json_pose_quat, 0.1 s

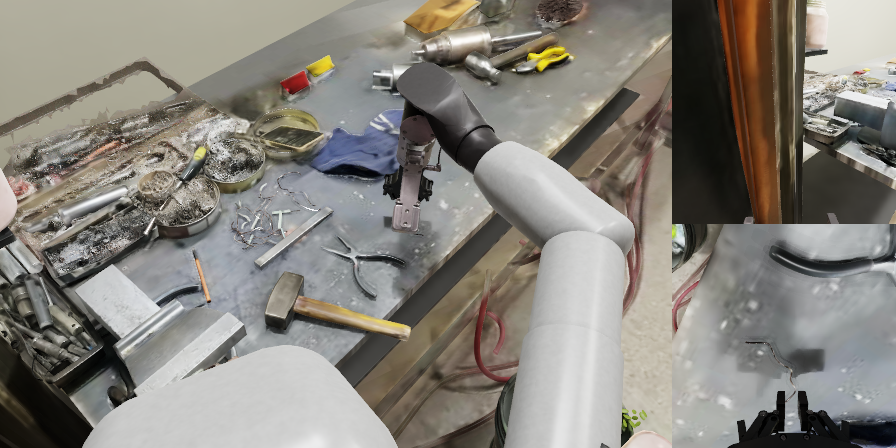R 561 -445 46, 18 -8 -98, 58 81 4, 12. L 250 436 131, 89 -35 -28, -37 -93 1, 71. Camera -43 -10 795, 61 -29 -74, -44 -90 -1
{"right": {"position": [0.561, -0.445, 0.046], "rotation": [0.097, 0.307, 0.947, -0.011], "gripper": 0.012}, "left": {"position": [0.250, 0.436, 0.131], "rotation": [0.117, 0.786, -0.145, 0.590], "gripper": 0.071}}

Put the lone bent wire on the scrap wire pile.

{"right": {"position": [0.563, -0.442, 0.043], "rotation": [0.103, 0.270, 0.957, -0.028]}}
